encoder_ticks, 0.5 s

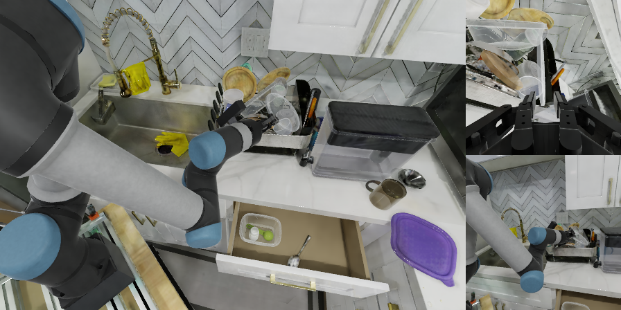R joints -214 -66 127 -214 -52 -75, 643 -89 222, 93 11 -36, 37 -49 79, 27. Camera 227 -385 678, 42 47 -77, 75 -66 0
-386,1291,3490,-382,1452,1191,27

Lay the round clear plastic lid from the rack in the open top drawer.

-373,1300,3495,-419,1461,1184,27
